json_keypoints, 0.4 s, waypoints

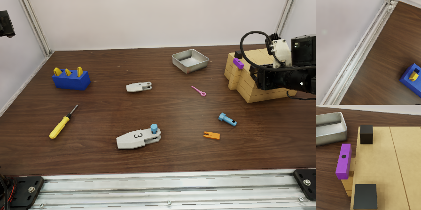R 312 -303 108, 88 16 -45, 18 -98 1, 41. L 323 476 249, 63 36 -68, 46 -89 -4, 88. Camera -215 10 454, 75 1 -66, -1 -100 -3
{"right": {"points": [206.2, -321.7, 161.7, 306.2, -272.9, 107.5, 317.2, -332.9, 108.1]}, "left": {"points": [247.5, 431.9, 330.8, 348.5, 427.8, 246.5, 298.4, 523.4, 251.0]}}

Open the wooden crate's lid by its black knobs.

{"right": {"points": [228.1, -317.1, 157.6, 330.8, -265.3, 111.6, 342.7, -325.7, 111.3]}, "left": {"points": [247.6, 432.0, 331.0, 348.6, 427.8, 246.8, 298.5, 523.4, 251.3]}}
